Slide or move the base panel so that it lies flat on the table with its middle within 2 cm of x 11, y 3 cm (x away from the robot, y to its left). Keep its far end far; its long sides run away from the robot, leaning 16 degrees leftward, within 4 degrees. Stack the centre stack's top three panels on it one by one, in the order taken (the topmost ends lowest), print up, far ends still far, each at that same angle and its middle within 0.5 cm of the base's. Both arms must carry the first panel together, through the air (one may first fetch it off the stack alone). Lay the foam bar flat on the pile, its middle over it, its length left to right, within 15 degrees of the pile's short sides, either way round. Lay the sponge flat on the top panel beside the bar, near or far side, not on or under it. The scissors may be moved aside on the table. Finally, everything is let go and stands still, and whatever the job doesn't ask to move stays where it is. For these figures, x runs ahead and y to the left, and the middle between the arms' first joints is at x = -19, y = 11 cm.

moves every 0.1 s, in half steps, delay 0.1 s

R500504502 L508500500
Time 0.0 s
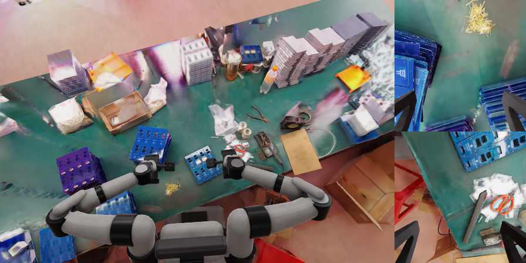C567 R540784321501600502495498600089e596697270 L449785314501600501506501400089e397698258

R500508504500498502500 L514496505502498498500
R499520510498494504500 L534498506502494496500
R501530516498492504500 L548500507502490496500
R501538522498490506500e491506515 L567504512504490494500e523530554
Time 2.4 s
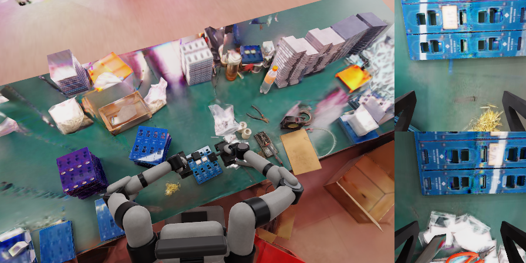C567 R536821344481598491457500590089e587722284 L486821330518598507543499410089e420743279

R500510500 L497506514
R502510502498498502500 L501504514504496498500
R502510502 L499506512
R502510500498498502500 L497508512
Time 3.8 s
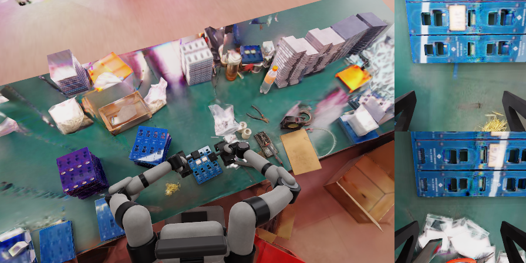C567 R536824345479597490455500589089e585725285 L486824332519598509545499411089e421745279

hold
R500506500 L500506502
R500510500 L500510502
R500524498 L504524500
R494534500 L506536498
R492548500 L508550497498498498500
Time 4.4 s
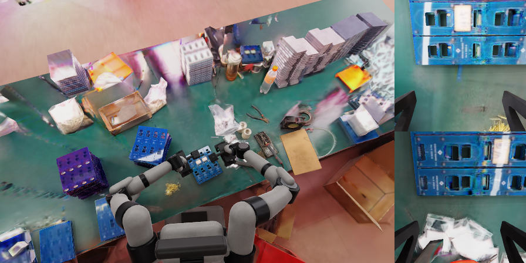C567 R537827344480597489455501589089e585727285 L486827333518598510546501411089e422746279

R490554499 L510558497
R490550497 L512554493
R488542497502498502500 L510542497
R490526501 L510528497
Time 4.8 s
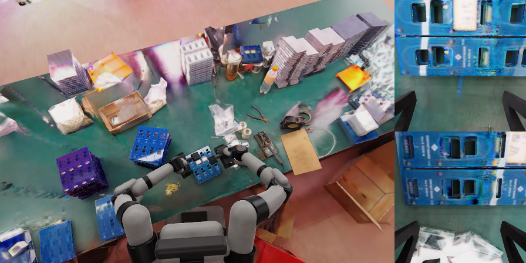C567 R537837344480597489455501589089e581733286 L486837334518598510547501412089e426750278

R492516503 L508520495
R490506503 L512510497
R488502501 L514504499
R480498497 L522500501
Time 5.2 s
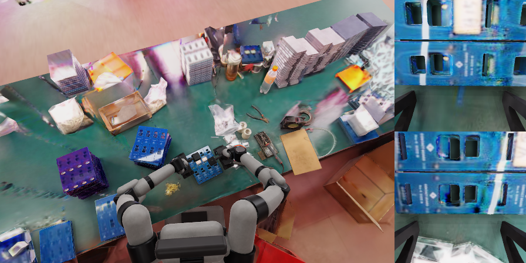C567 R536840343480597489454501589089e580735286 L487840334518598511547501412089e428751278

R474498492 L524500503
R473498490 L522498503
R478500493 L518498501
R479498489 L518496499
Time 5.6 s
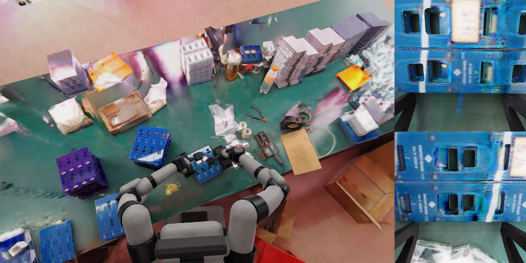C567 R535840343481598490455500589089e580735286 L489841335517598510547501412089e430752279

R479498487 L518496495
R481498479 L519496487
R482498473500500504500 L519494481498504496500
R484498463498502504500 L520494475500506496500
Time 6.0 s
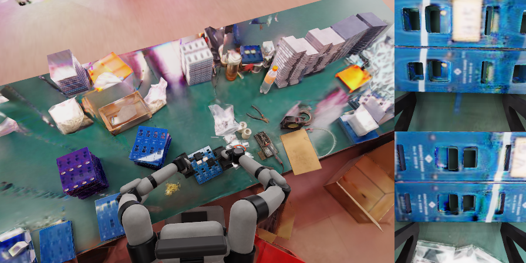C567 R535840342482598491455500590089e581734285 L489841334517598510547501412089e430752279

R483498457498504504500 L518494469500506498500
R485498451 L520496465498506498500
R485500449498502506500 L520496461498506496500
R487500447498504506500 L520496463500506496500
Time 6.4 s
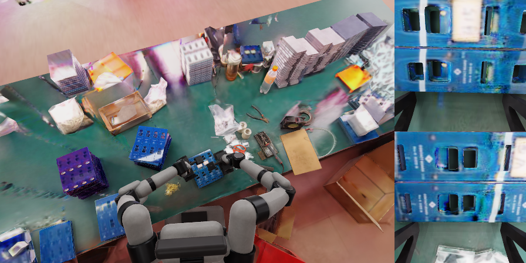C567 R536839335482598491458500591089e584732282 L490841329517598509544501410089e428752277

R485500447498504504500 L520496461498506496500
R485500447498504504500 L520496461498506496500
R485500449500504506500 L518496463498506496500
R485500445498504506500 L521496459498508496500
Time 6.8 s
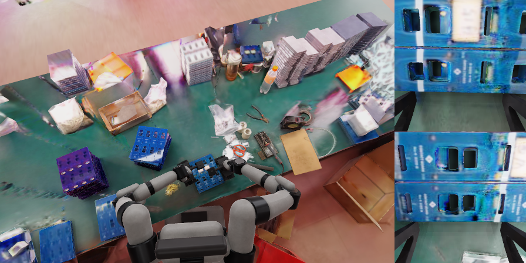C567 R537839327482598493461500592089e588730279 L491841323517598509541501409089e426753275

R487500445498504504500 L521496457498508496500
R485500447498504504500 L521498459498506496500
R485500449498504504500 L518498461498506496500
R485502453496504506500 L518498463496506496500
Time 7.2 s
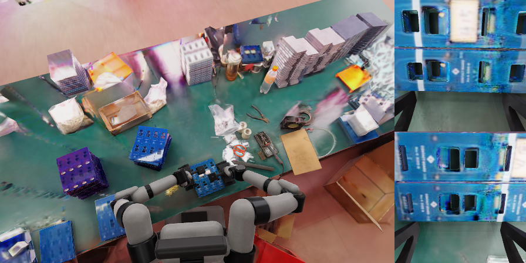C567 R538839320482598494464499593089e591728276 L492840316518598509538502407089e424753272

R485502459496502506500 L516500467496504498500
R484500469 L517498477
R484500471 L517500479
R481502477 L515500483
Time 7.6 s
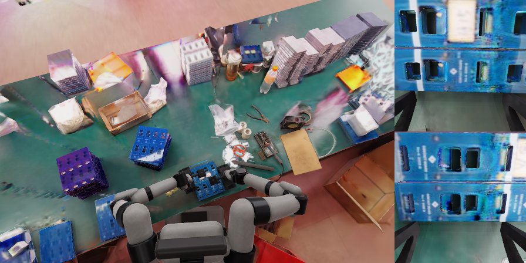C567 R539839316481598494466499594089e592727274 L492840313518598508536502407089e424754271

R481502481 L515498487
R485502483498500504500 L509498487
R491502483 L503498484498504496500
R501500488498502504500 L495498482498504496500
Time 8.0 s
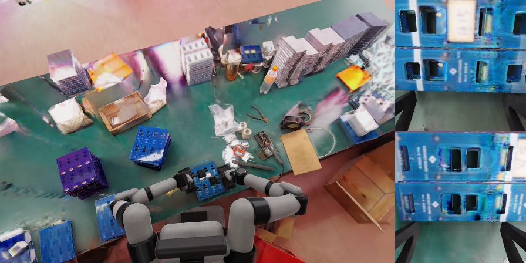C567 R539839315481598494466499594089e592727274 L492840312518598509536501407089e423754271

R510500493 L485500481
R510488497 L487488485
R506474500 L493478488
R506456502 L499460490
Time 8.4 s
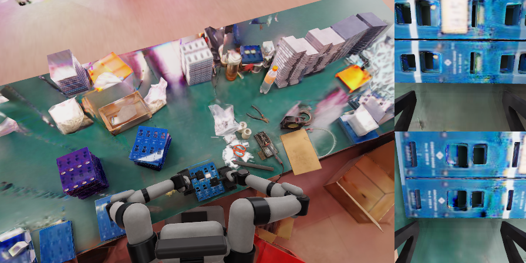C567 R540839313479597492466500594089e593725273 L491839310520598508535500406089e420752269

R504440506 L495446492
R510434505 L488440493
R514434505 L486442495
R510460503 L490464499
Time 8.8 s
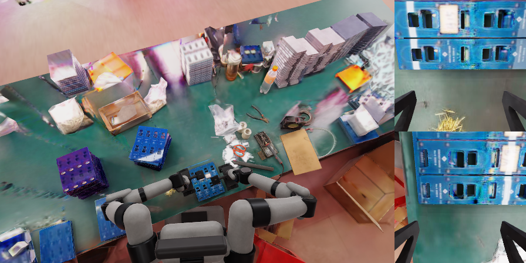C567 R540827314478597493465499594089e596718271 L491828308521598507534499406089e417749270

R508486500 L494488500
R502500494 L496502496
R500500494 L496502496
R500498496 L498502494
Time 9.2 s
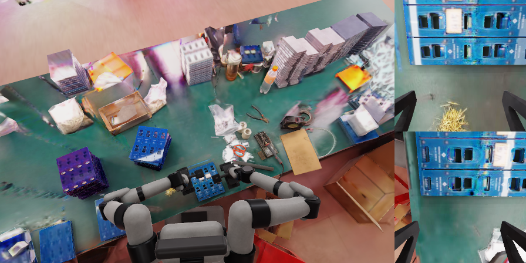C567 R541824315479597493466499594089e596714271 L490824309521597508534500406089e415747270

R500498496 L498502496
hold
hold
hold
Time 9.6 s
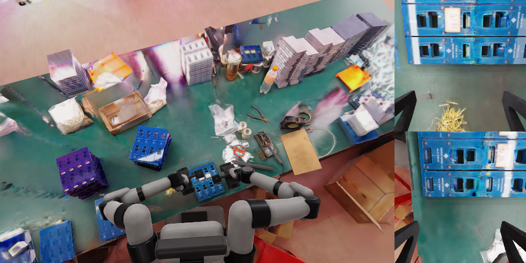C567 R541824314479597493466500594089e597714270 L490824309521598507534500406089e415747270

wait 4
R500496502500506504500 L498492500500502500500
R500490504501510508500 L498484502500504502500
R499480514505516516493 L492462507500506504494
R497472522507522522493 L495442510498510504494
R499474516507522520490 L489430519500510504489
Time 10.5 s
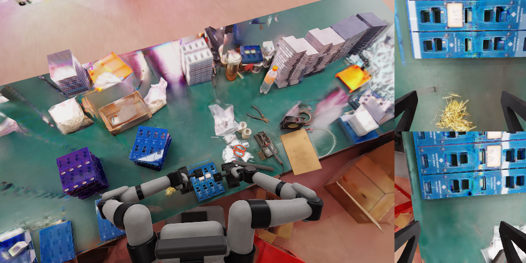C567 R541821316471596496475497597084e598712269 L488820309518598506532500405085e414743272

R499480510505518518494 L484430525502510506492
R495482510503516516500 L483434523502510506500
R497482514503516516495 L482438527500510506490e494420532
R495482512505516516495 L478438531500510506490e494410530
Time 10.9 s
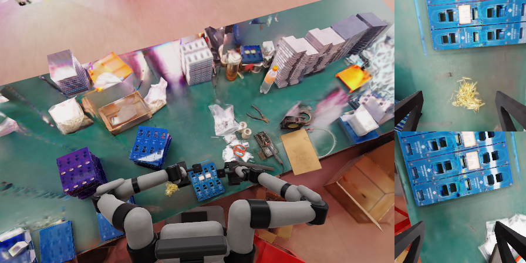C567 R541816318459591503489492599075e599709266 L485807314515599504526500403072e412732277

R499482512505516516500 L473436542502510506500
R500488508503510510500 L482456531502506504500
R499488510503512510494 L480464529502506506491
R495484512505514514494 L476462535500510506491
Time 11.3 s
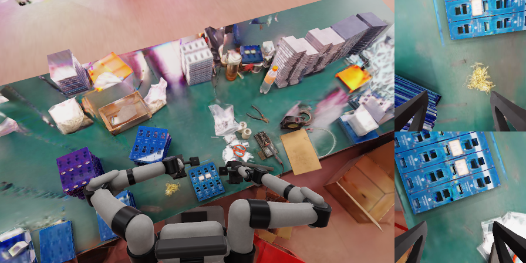C567 R541813319452587509499490599070e600707264 L480797320511599503520501402062e412716281

R497480514505516516500 L469450552502510506500
R499488510503512510500 L477460545504506504500
R499488510503510510494 L478470539504508504491
R495482510503514514494 L473472540500510506491
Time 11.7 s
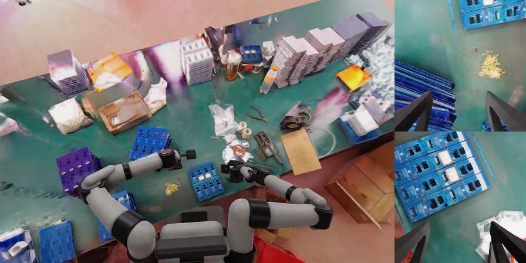C567 R540810321446583515510488599064e601705262 L475789327508600503515501401053e412705282

R499480514505516516500 L462464556500508508495
R499488510505510510500 L479468547504506504500
R501488510503512510494 L479478541502508504490
R499484512503516514494 L477482547500512504490
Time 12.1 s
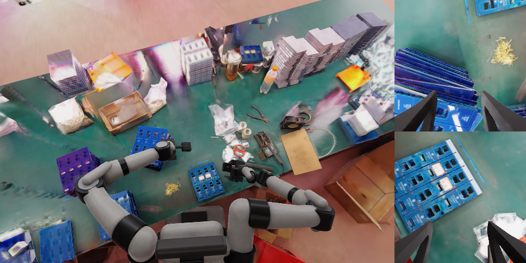C567 R540807322440577521519488597059e601704261 L469784336504600502511501401043e414697282

R499480514505516516500 L462478560501510508500
R499488510503510510500 L479480541502508506500
R501488510503512510494 L484484539500510504491
R499482514505516514494 L479488549498512506491
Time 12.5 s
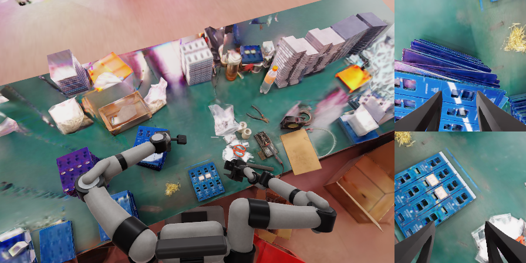C567 R539803324436571528529489595053e602704260 L462781345500600501506501400033e415694283

R499480512505516514500 L462486564501510508500
R500488508503510510500 L479488541502508504500
R500488508503512510495 L486490539500508504491
R501484510503516514495 L481492553500512506491
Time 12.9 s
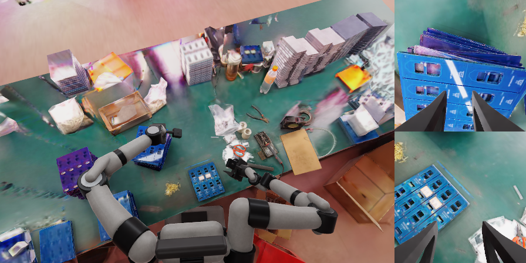C567 R539800326433565536539489592047e602703259 L455780355496600500501500400023e418693285

R501480510503516516500 L468490566502512506495
R500490506503510510500 L484494539500508504500
R498490504503512510494 L486498539498508504493
R498484506503516514494 L485500547498512504493
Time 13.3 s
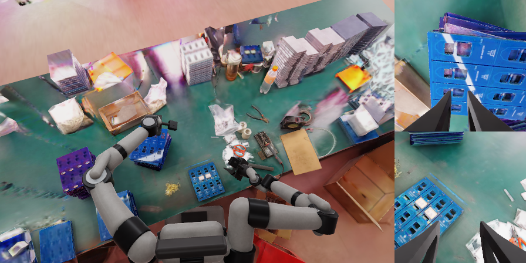C567 R539796328431558544548491587042e602703259 L449778366492600502495501400014e421694288

R498486506501514514500 L477500551500508504500
R502492504501510510500 L486504531498506504500
R502490504503512510494 L493506524498506504500
R502490504503514510494 L499504522500508502500
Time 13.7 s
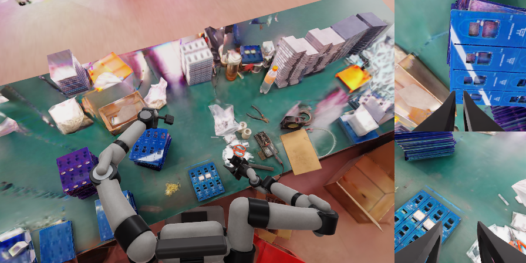C567 R539793330431552550556494583036e602703258 L444777374489599502491501400008e425696291

R498492504501512510500 L499502522500506502500
R498492504501508510500 L495502516
R500494502501508508500 L499504512498506502500
R502498500500506506500 L501504510498506502500
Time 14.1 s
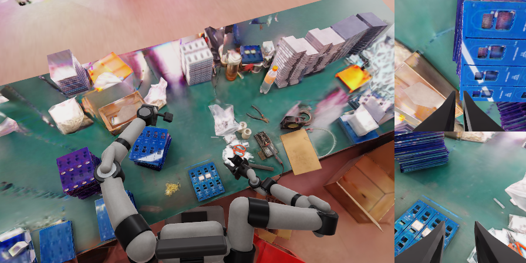C567 R539791331431546556561497579032e602703258 L442777378487599502489501401008e428698293

R500500498 L504502506
R500498500502504504500 L504502506498504500493
R500496502502506506500 L501502508500504500493
R500496502500508506500 L500502508
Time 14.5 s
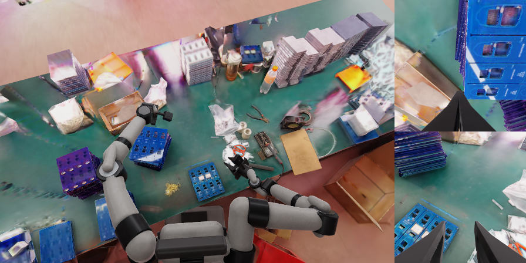C567 R539790332431544558564498577032e602703258 L441777380487599502487500401000e429699294

R498496500500506506500 L501504508
L504502506
L506502500
R502504498 L506502498
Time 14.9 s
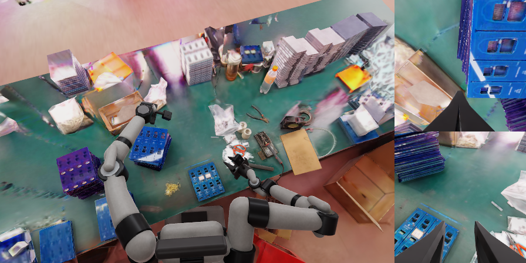C567 R538789332432543559565500576032e602703258 L440778381487599502487501401000e430699295

R502504498 L506502500
L504502500
L506502500
L504500500
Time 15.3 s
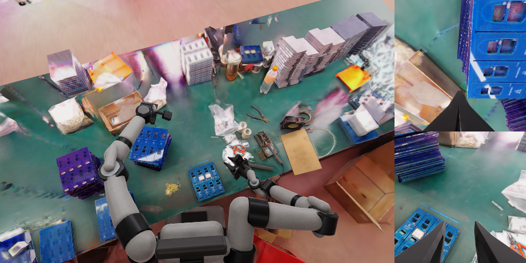C567 R538789332432542560566500575032e602703258 L440778381487599502487500401000e430699295

hold
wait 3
R494498498500502502500 L500506498
R490498497498502504500 L500510498
R477502491491502509500 L500524498
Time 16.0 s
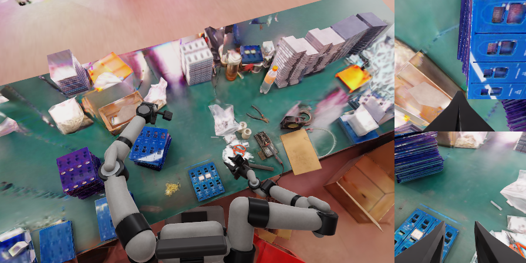C567 R539789332432542561567500574032e602704258 L441778381487599502486500401000e430700295

R465502484489502513500 L500534498
R447504479485500517500 L502546496
R441506478481502521500 L500552496
R437502478481502523500 L500548498
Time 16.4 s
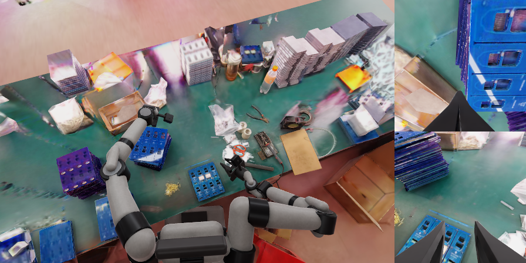C567 R533789330431540560569513571032e602706258 L442785380487599501485500401000e431703296

R435504476481502523500 L500542498500498502500
R435504478481502523500 L500528500
R433504478481504523500 L502518500
R433502480481504523500 L500506502
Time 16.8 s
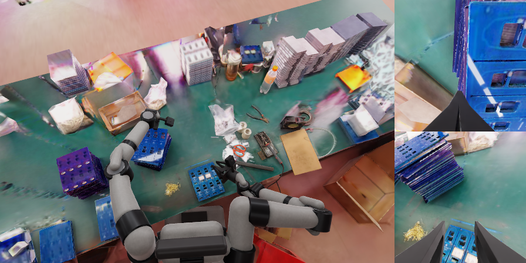C567 R521790326427536558568532566032e602711260 L442792379486599500486498401000e432707297

R435502482481504523500 L498502504
R437502484481504523500 L496500504502500500540
R435502482481504523500 L496500504502500500540
R433502482480506525500 L496500504502500500540
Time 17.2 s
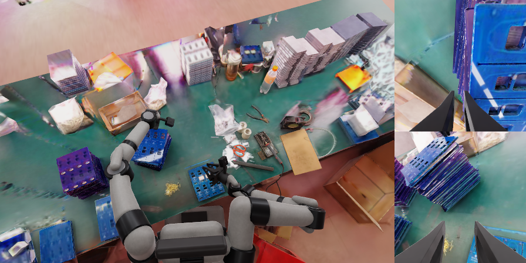C567 R510790324424532557564551557032e600719261 L442793379486599500486498401020e432707297

R433502484482506525500 L496500504502500500540
R435500484483506523500 L498500502502500500540
R437500486483506523500 L498500500500500500532
R437498488482506525500 L500502500500500500515
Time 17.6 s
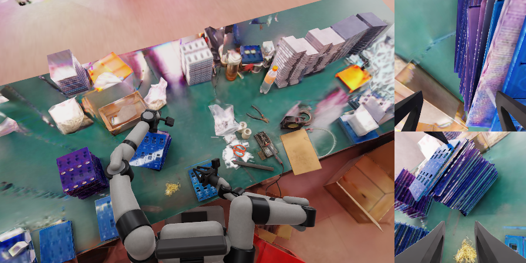C567 R497791321422527557557568546032e597729263 L442793380486599501486499401080e432707297

R435498490484508525500 L502502498500500500505
R436500494485508523500
R440504494485508523500
R442502496485510523500 L500484500
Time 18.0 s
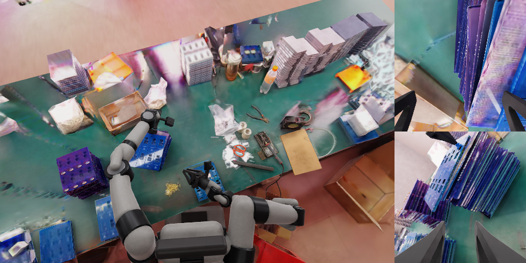C567 R484791318421521558546582534032e592740263 L442793380486599501486499401089e432707297

R440500496485512523500 L500470500
R440498498485512523500 L497468486499498490495
R440498498487512523500 L494468472497496480495
R440500500487512521500 L483470459496494472489
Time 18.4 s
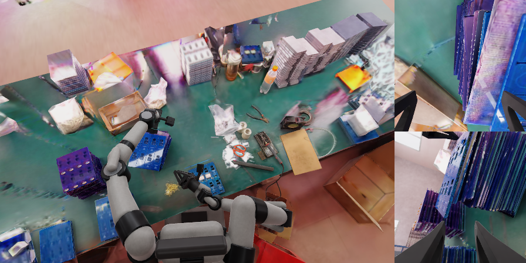C567 R473791317423515562535591521032e584752262 L444789378493600501486500401086e428705294

R440502498485514523500e444554493 L479468453496494468492
R442498500487516523500 L479466455498494466488
R436496496489514521500 L485464455498494464492
R434498492489514521500 L485466455498494466489
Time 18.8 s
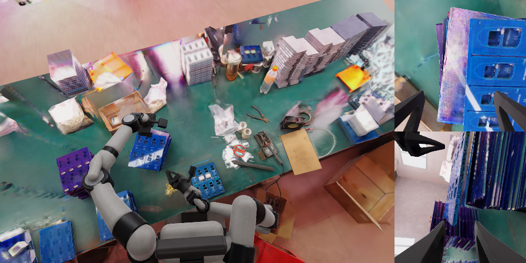C567 R462792318429510569522597509032e573763259 L442783368517599498489500401070e416701286

R436498494489516521500 L485472451498494466492
R438498496489520521500 L487472451498494464488
R462494500493512514500e450522491 L488482471497496480492e472498468
R460492500495512512500 L488482473497496480500
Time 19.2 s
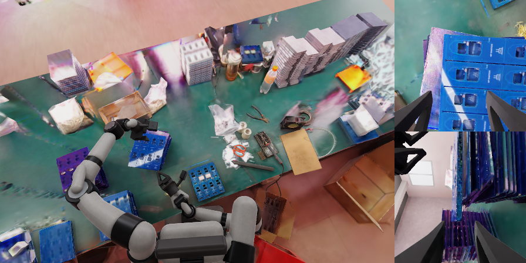C567 R450792316436508577510599497032e559772254 L440777360540592498492501400054e407699277

R476494504500510506500e466508506 L503488478499500484492e485498481
R482490501502502506500e483500515 L497498486498500494492e493498490
R496494500e502492524 L496500498e498498498
R501494508e504490528 Le500500500
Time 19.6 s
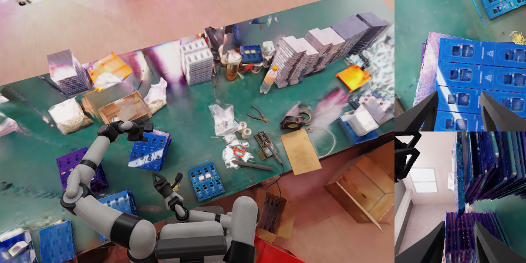C567 R446792316440507579505600495032e553774254 L440774357547588498493502400043e404699273

R478498503502510502500 L497486478497498486500
R478496503502510504500e464506506 L497488478497498486500e487496481
R482492497500504506500e481498515 L489498487e493498490
R496492502e500490526 L498500496e498500498
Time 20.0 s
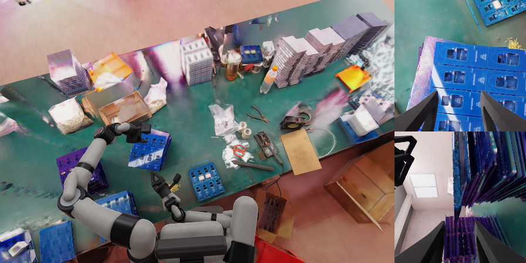C567 R444793316443507582504600494032e549774257 L439773354553585498495501400043e403698271

R500494508e502488530 Le500500500
R478494505500508504500 L501486482499500486500
R476494502500508504500 L501484480499500484500
R482492497e478502505 L489494487498498494492e493498490
